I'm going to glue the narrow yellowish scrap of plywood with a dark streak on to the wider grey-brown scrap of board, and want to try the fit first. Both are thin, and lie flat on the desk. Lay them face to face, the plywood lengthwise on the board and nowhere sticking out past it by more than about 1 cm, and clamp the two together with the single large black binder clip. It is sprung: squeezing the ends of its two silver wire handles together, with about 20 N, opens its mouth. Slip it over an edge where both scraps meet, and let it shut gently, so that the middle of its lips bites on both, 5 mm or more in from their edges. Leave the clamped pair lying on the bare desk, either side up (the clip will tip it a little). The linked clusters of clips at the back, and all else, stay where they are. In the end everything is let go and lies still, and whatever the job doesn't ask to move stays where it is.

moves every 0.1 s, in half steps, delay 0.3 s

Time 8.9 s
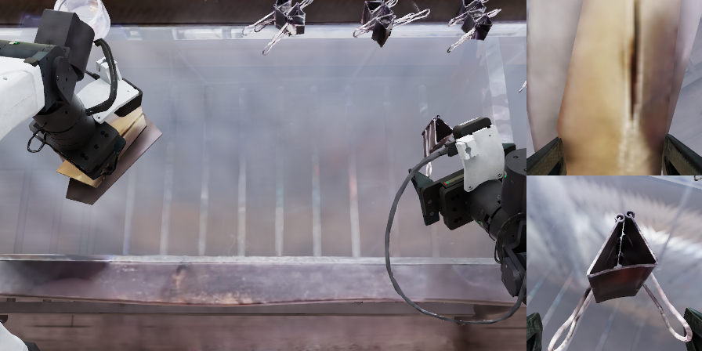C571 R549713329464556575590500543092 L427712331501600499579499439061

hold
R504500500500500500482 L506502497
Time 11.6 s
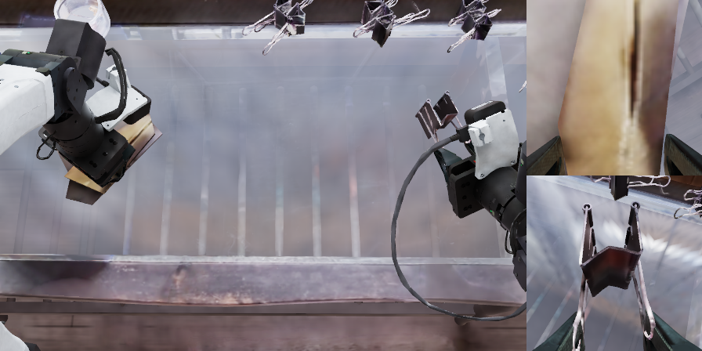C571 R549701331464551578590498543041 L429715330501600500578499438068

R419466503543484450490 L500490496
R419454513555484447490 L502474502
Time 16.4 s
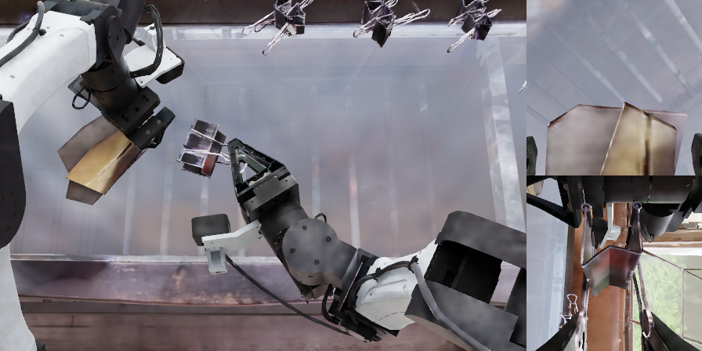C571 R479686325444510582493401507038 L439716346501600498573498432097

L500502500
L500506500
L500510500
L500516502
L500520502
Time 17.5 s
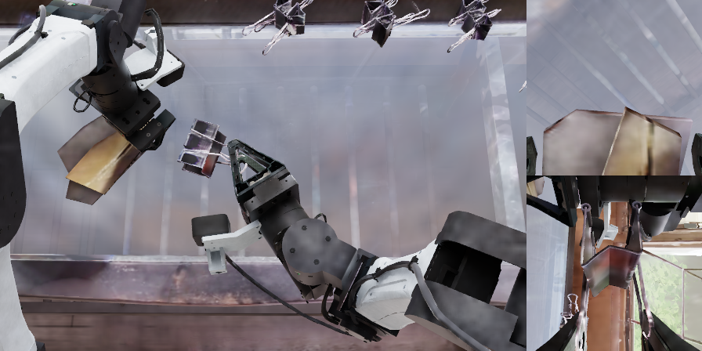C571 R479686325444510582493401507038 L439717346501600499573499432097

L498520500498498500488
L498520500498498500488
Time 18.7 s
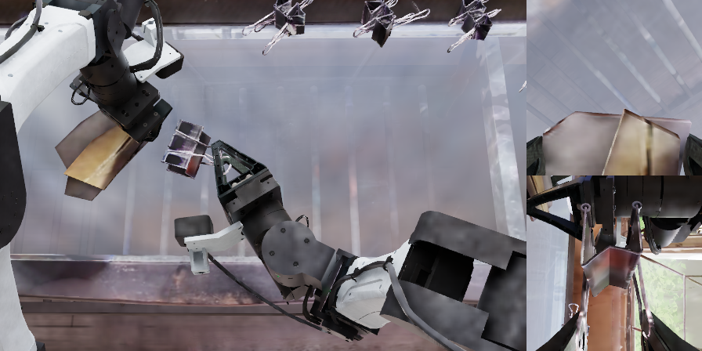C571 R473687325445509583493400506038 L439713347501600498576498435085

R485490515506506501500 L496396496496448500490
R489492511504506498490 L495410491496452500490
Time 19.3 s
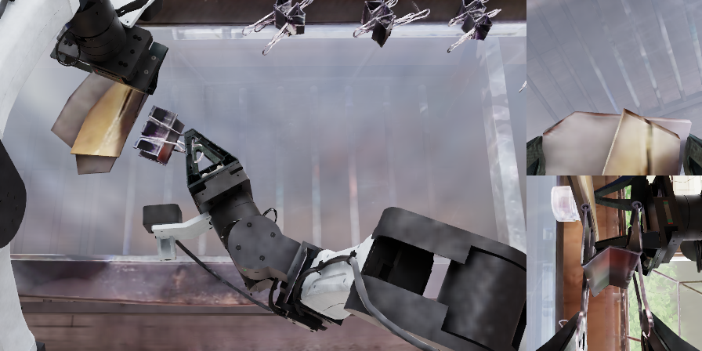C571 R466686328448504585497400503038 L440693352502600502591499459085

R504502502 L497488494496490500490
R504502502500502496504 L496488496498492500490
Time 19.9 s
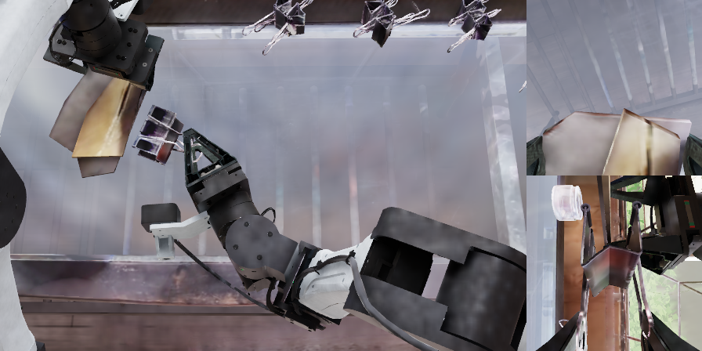C571 R466686329449504586497400503038 L440689350501600499595499469085

hold
L500504498
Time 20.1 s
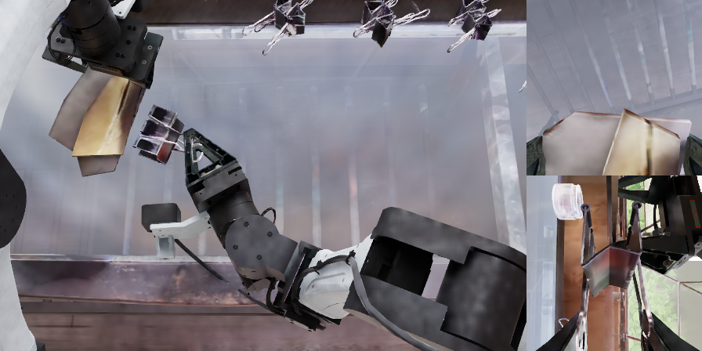C571 R466686329449504586496400502038 L440687350501600500595499470085

R500498500500500502490
R498496500
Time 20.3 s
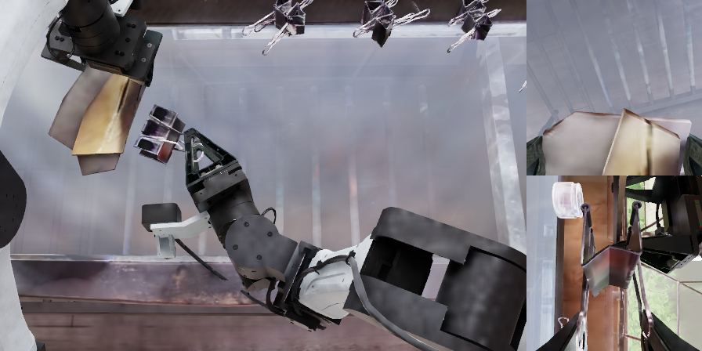C571 R466686329450504586495400502038 L440687350501600499595499470085

R498494500500500502504
R498496500
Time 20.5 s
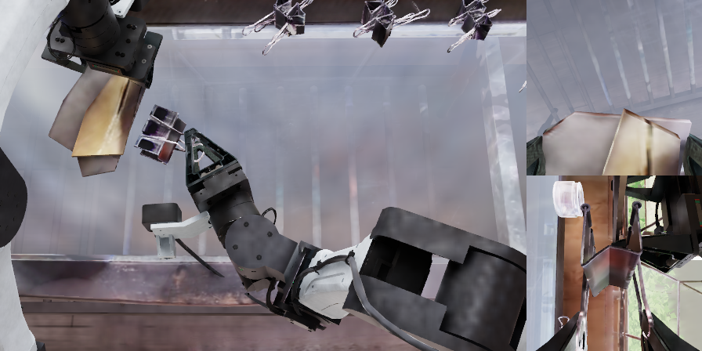C571 R466686329450505586495400502038 L440687349501600498596499471085

hold
hold
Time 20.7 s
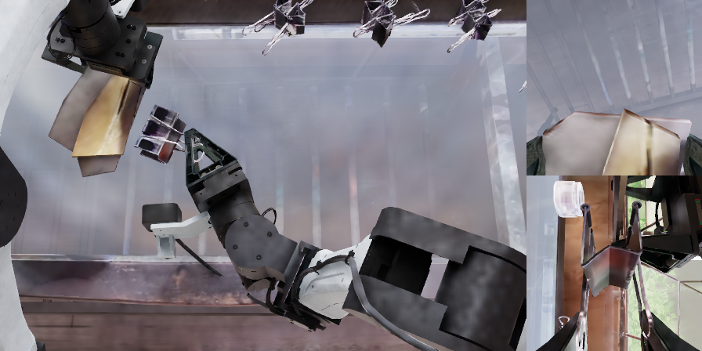C571 R466686329450505586495400502038 L440687349501600498596499471085

hold
R500498500500500500490 L502502500
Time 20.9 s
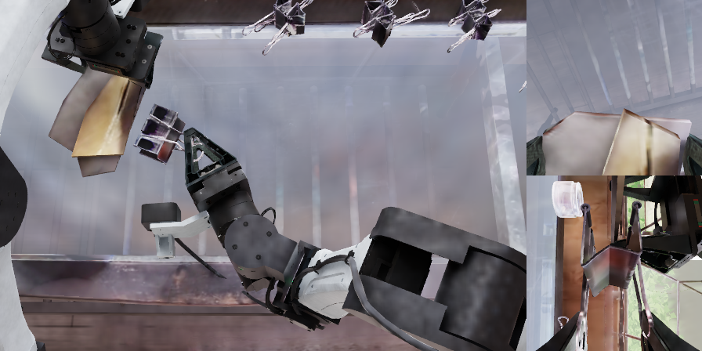C571 R466686329450504586495400502038 L440687349501600498596499471085

R500498500500500500504 L504504500
L506506499
L508508499500502500490
L516508495500506500490
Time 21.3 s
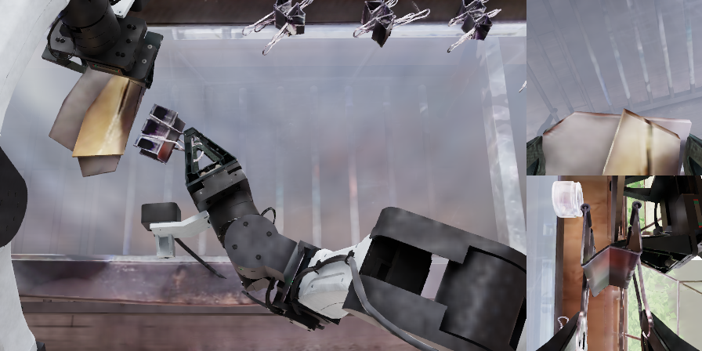C571 R466686329450504586495400502038 L440687349501600498596498471085

R500498500500498500490 L527508492500508500490
L537508489500512500490
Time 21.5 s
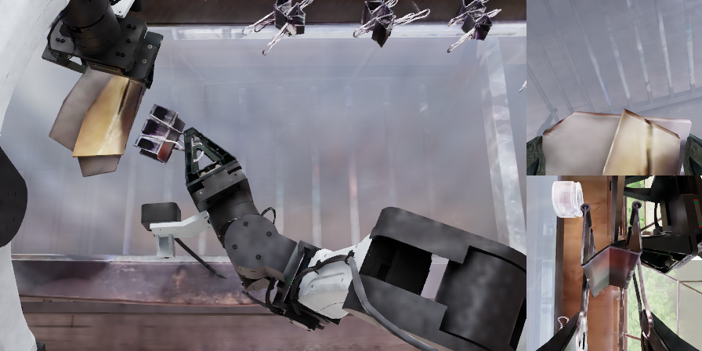C571 R466686329450504586495400502038 L440687349501600498596498471085

R500498500500500500504 L539508488500512500490
L529508491500510500490
L523508492500508500490
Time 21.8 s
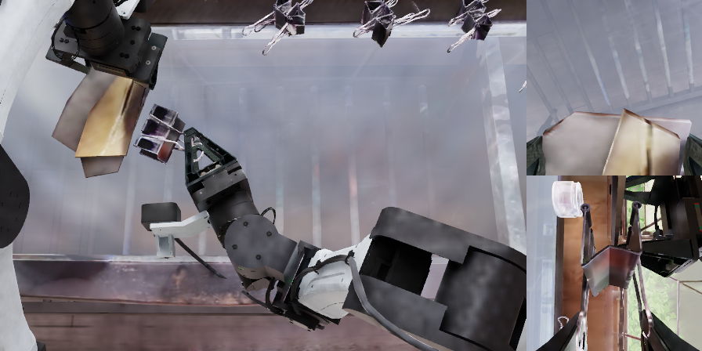C571 R466686329450504586495400502038 L442687349501600498595498469085

L519508494502508500490
L519506492502508500490
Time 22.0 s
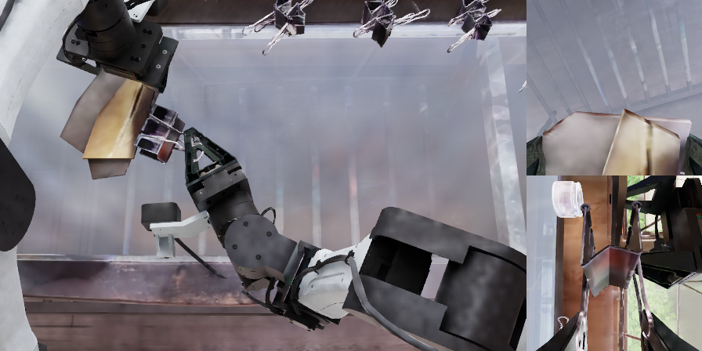C571 R466686329450504586495400502038 L445687348501600498594498466085

L519506492500508500490
L519504492500508500490
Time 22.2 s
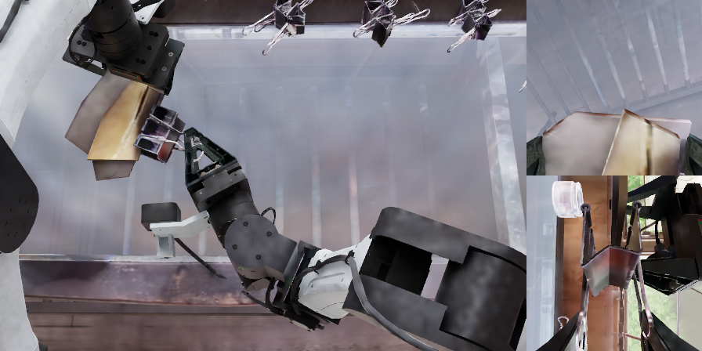C571 R466686329450504586495400502038 L447687348501600498593498464085

L519502494500506500490
L515502493502506500490
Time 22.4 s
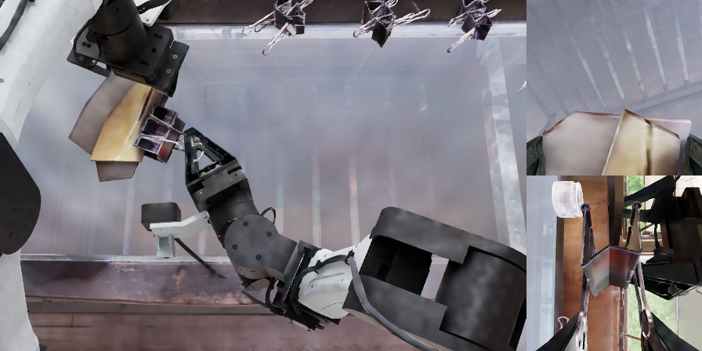C571 R466686329450504586495400502038 L448688347501600498593498463085

L511502495
L506502497
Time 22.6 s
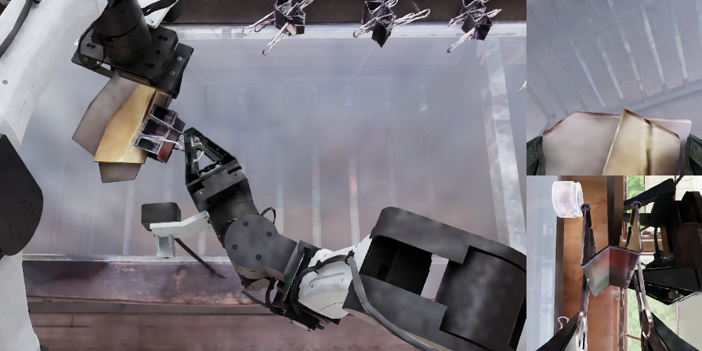C571 R466686329450504586495400502038 L449688347501600498592498462085

hold
hold
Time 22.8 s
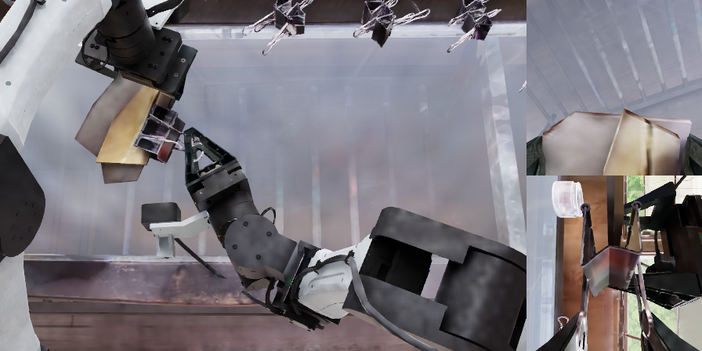C571 R466686329450504586495400502038 L450688346501600498592498461085

hold
hold
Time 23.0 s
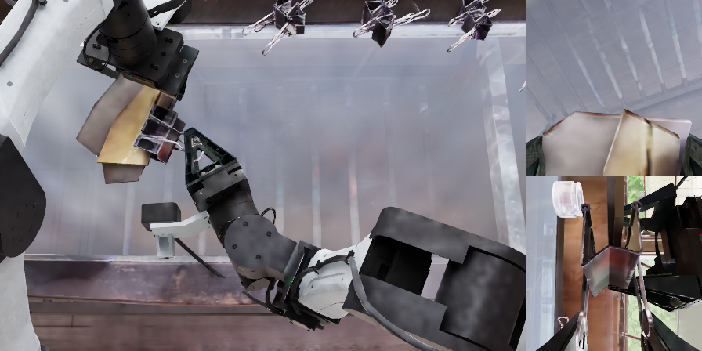C571 R466686329450505586495400502038 L451688346501600498592498460085

L500494500
L500492502
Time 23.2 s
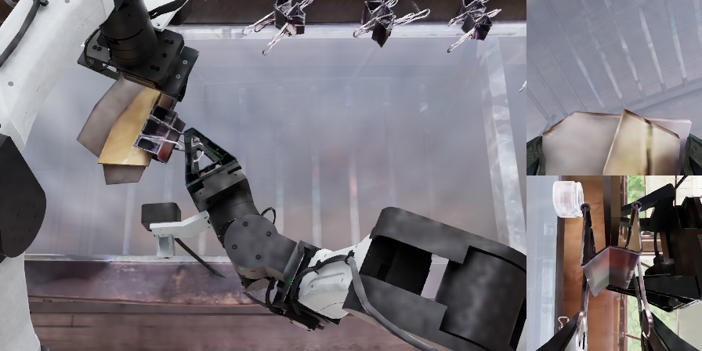C571 R466686329450505586495400502038 L451688346501600498592498460085

L498492502
L498492500
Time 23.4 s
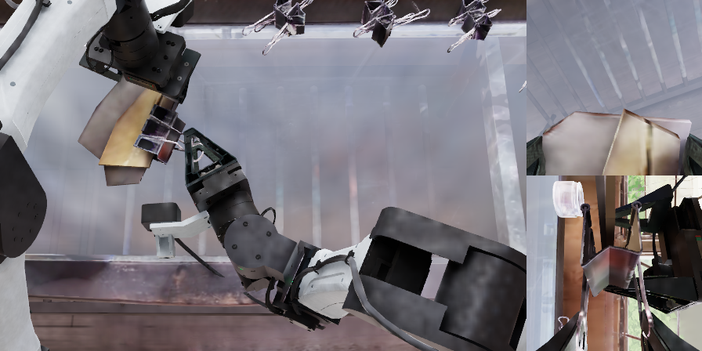C571 R466686329450505586495400502038 L451689346501600498592498460085

L498492500
L498492500
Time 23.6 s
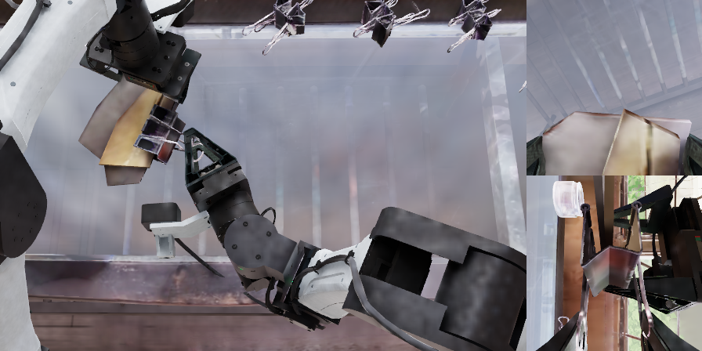C571 R466686329450505586495400502038 L451689346501600498592498460085

L498494500
L498494500
R500498500500500502490
R500498500500500502504
hold
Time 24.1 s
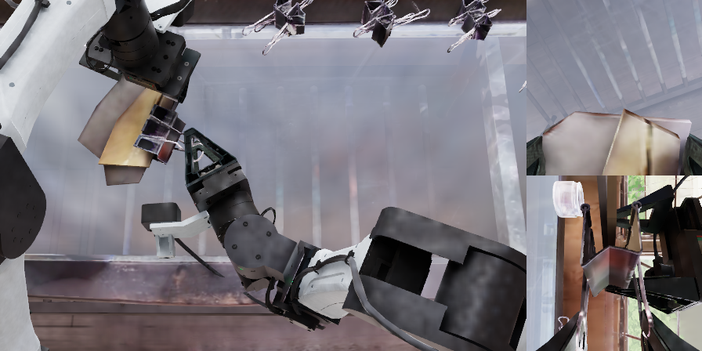C571 R466686329450505586495400502038 L451689346501600498591498460085

hold
R500498500500500500514
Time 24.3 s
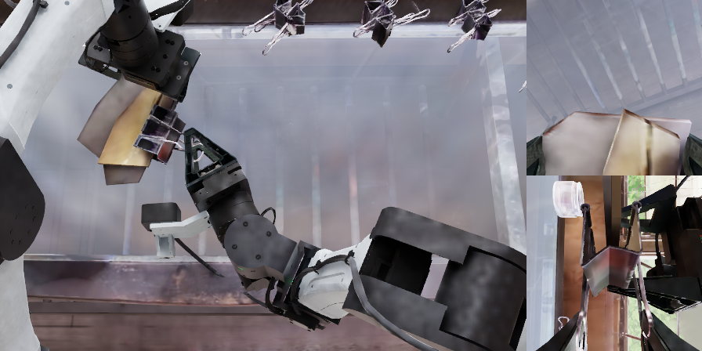C571 R466686329450505586495400502038 L451688346502600499591498459085

R498496500
hold
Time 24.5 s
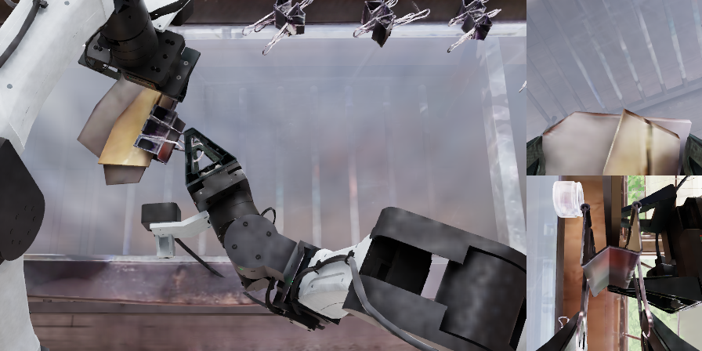C571 R466686329450505586495400502038 L451688346502600499591498459085

R496498502500500500493
R496502502
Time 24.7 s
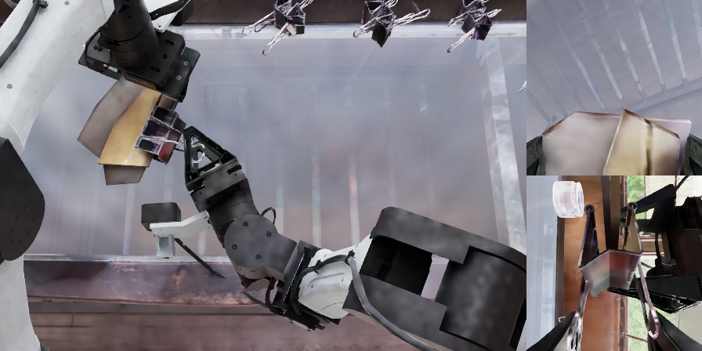C571 R466686329450504586495400502050 L451688346502600499591498459085

R496502502
R496504500500500500514
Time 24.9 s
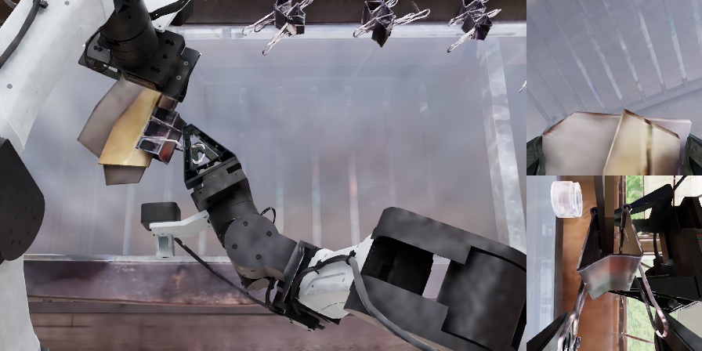C571 R466685329450504586495400502055 L451688346502600499591498459085

R498504500
R498502500500500500496
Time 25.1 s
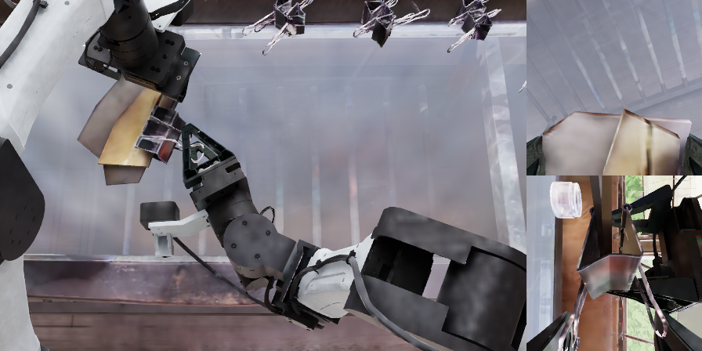C571 R466685329450504586495400502054 L451688346502600499591498459085

R498502500500500500491
R498502500500500500495
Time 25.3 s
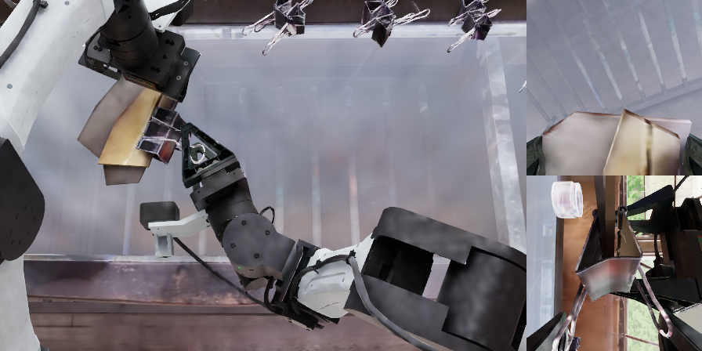C571 R466685329450505586495400502063 L451688346502600499591498459085

hold
hold
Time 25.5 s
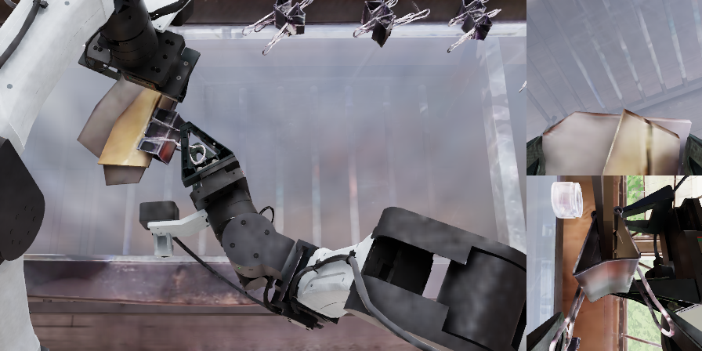C571 R466685329450505586495400502063 L451688346502600499591498459085

hold
R498502500500500500505
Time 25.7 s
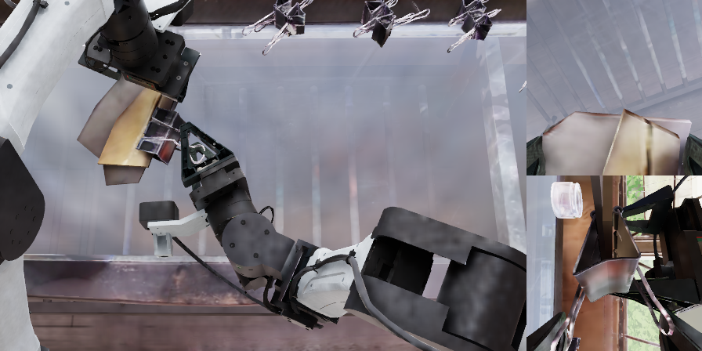C571 R466685329450505586495400502061 L451688346502600499591498459085

R498502500500500500505
hold
R500504500
R500504500
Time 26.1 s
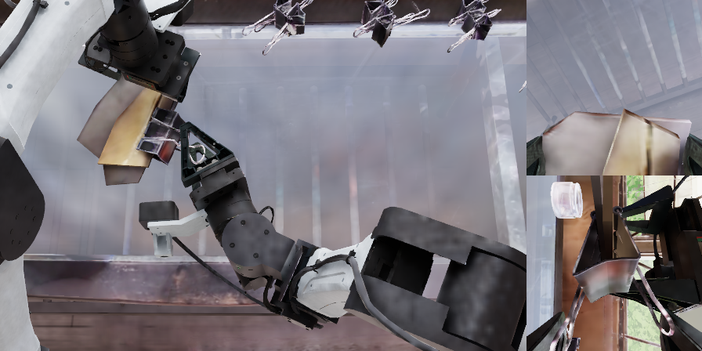C571 R465685329450504586495400502063 L451688346502600499591498459085

R500504500
R500504500500500500527
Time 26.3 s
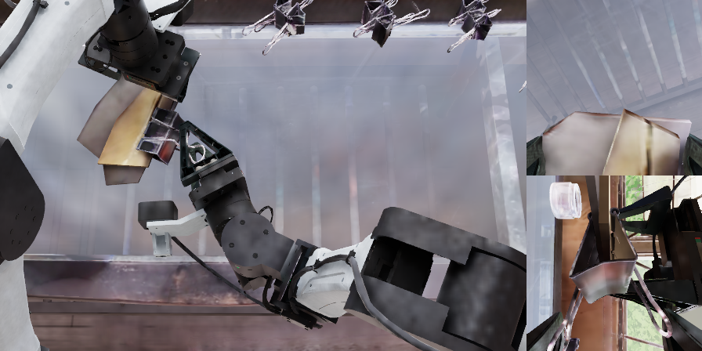C571 R465685329450504586495400502065 L451688346502600499591498459085

R500504500500498500527
R502506500500500498515
R502510500
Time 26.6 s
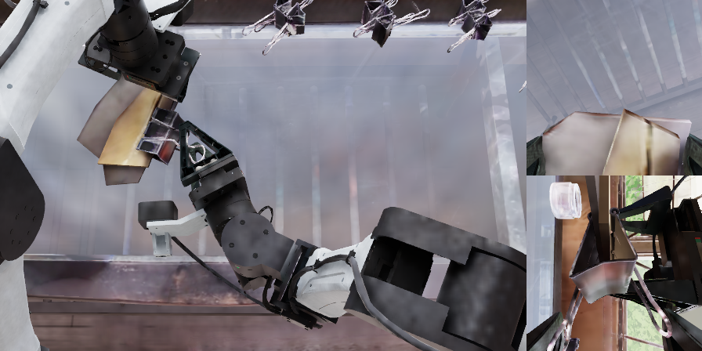C571 R465685329450504586496400502071 L451688346502600499591498459085

R502510500
R502510500
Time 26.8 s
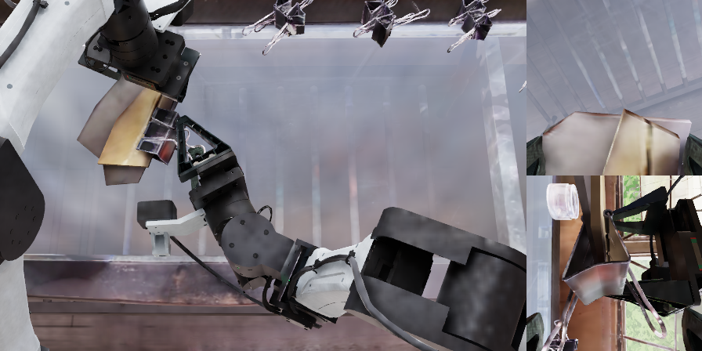C571 R465684329450503586497400502091 L451688346502600499591498459085

R510510497498500498460
R519512494498500498460
R533512489498500498518
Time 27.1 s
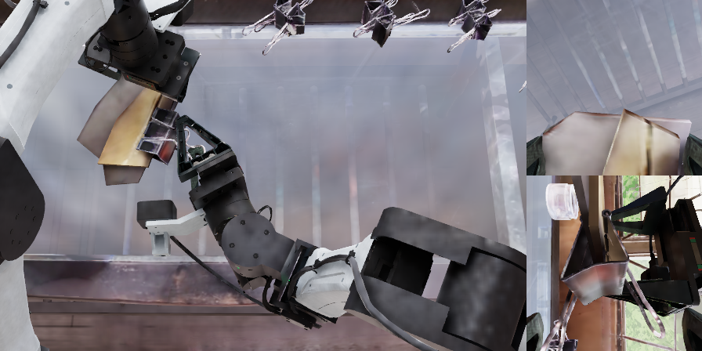C571 R465684329450503586497400502091 L451688346502600499591498459085

R546510484498500496536
R560500479498500496521
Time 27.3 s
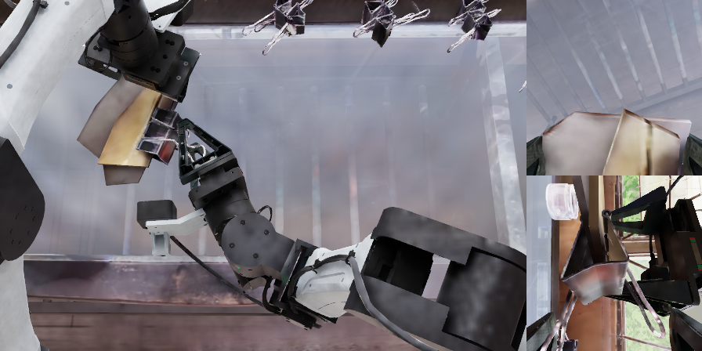C571 R465684329450503586497400502065 L451688346501600499591498459085

R568474478
R549458486501500506500
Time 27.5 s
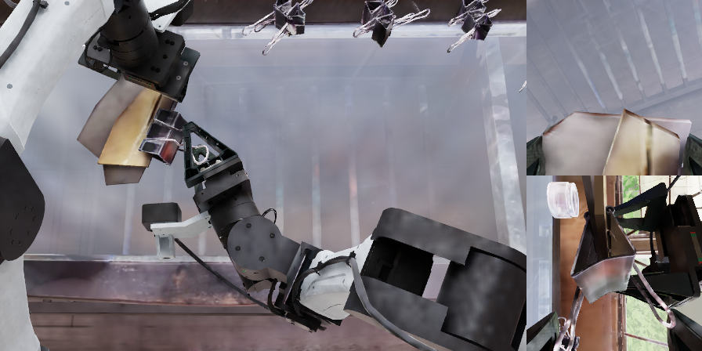C571 R467686328450504586496400502081 L451688346501600499591498459085

R527458494503500508500
R510468501503500508500
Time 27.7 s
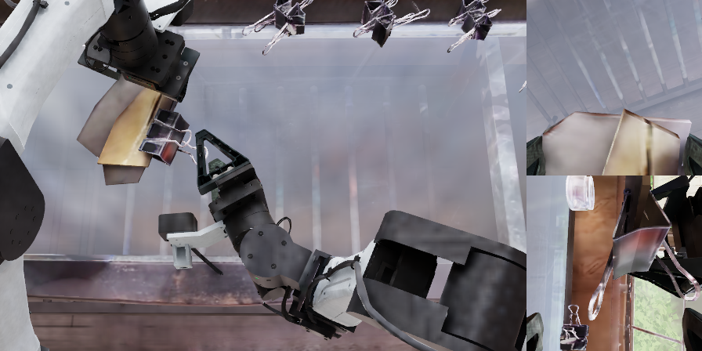C571 R471690327450507586492400504091 L451688346501600499591498459085

R508482501
R508486501
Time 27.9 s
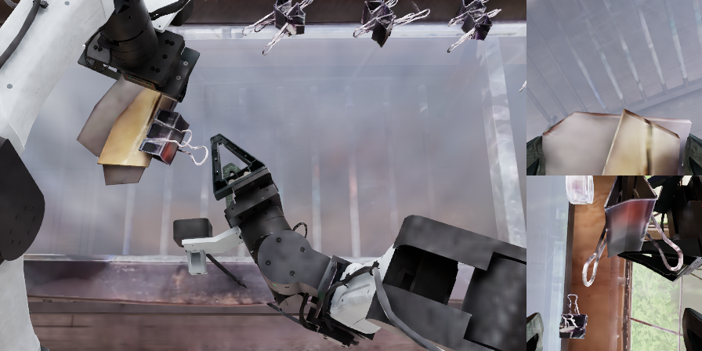C571 R476687325450507586492400504091 L451688346501600499591498459085

R508486501
R508486501
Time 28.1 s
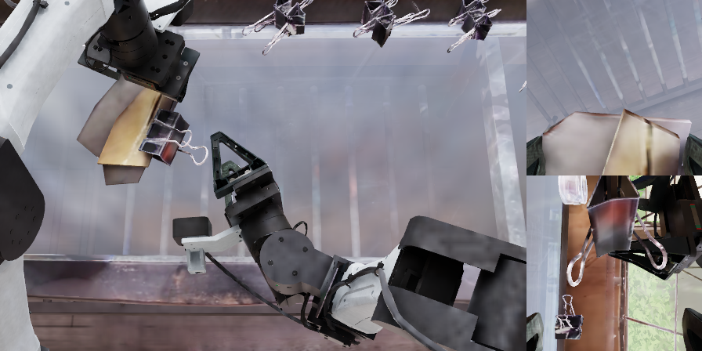C571 R476686324450506586494400503091 L451688346501600499591498459085

R506488501
R504490502
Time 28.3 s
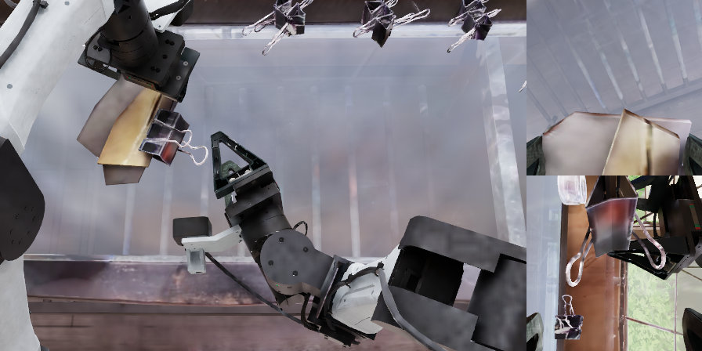C571 R476686324450506586494400503091 L451688346501600499591498459085

R504496502
hold
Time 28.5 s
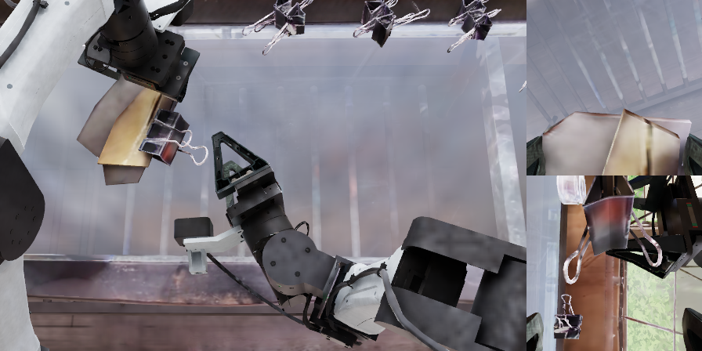C571 R476685324450505586494400503091 L451688346501600499591498459085

hold
hold
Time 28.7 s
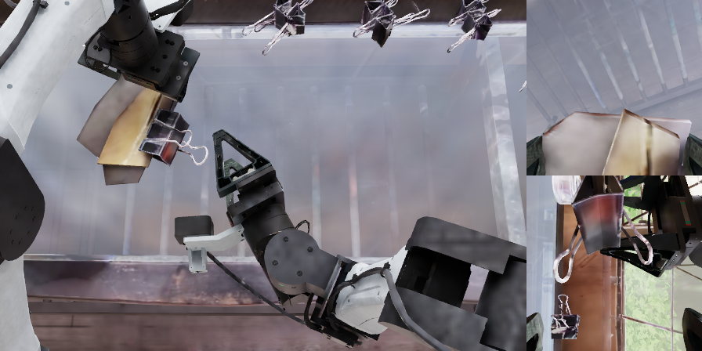C571 R476684324450504586495400503091 L451688346501600499591498459085

hold
R519488494496500498500 L500510500
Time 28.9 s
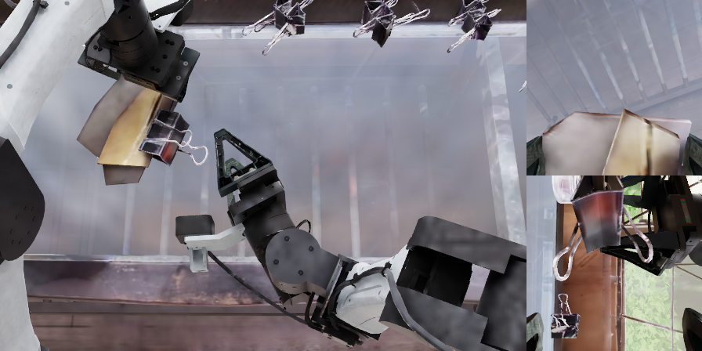C571 R477684325450505586495400503091 L451688346501600499591498459085

R537474485492500495500 L500520500498500498490
R546462484489500493500 L500548500496500496490
R541462486489500491500 L502570502497500492490
R529486491487498489500 L505590507497500488490
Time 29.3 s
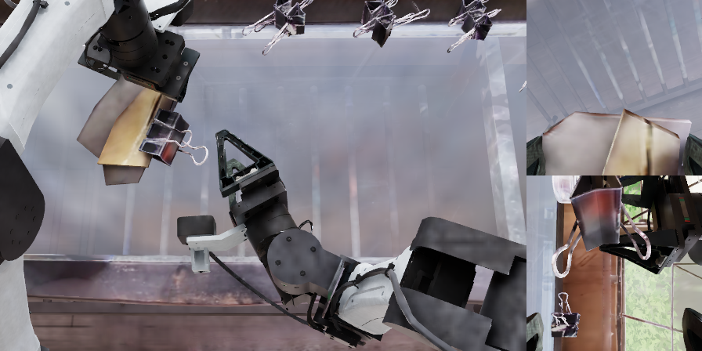C571 R478683324450505586495400503091 L451688346501600499591498459085

R521516492486498483500 L505600512499500484490
R509536495488498481500 L506594521503500484490
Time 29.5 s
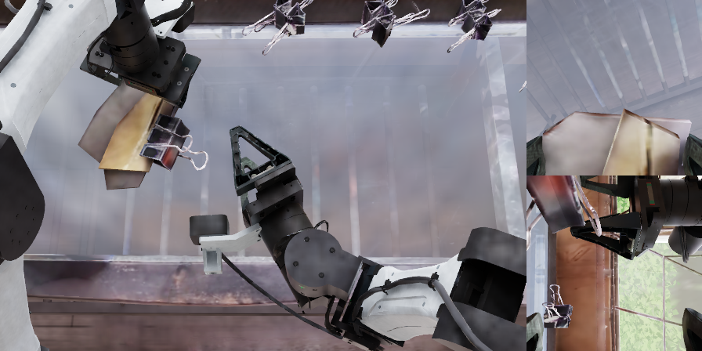C571 R482676322450505586498400504091 L451692345501600497591498459085

R502540496489500483500 L506590521503500486490
R500534498493500487500 L508576521503502488490
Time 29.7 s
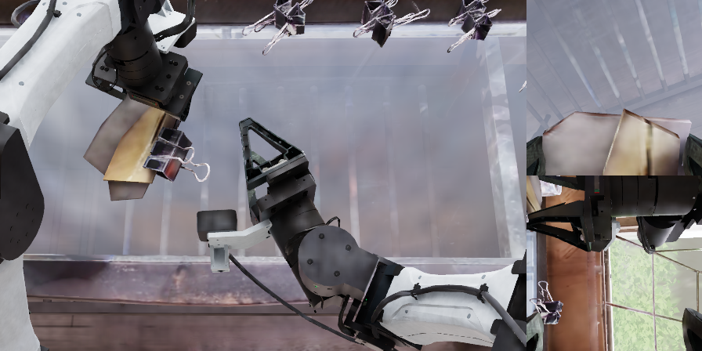C571 R485671322450505586499400505091 L451699343503600494591495460085

R500526498495500489500 L509564517501502490490
R500522498497500492500 L507548515501502492490
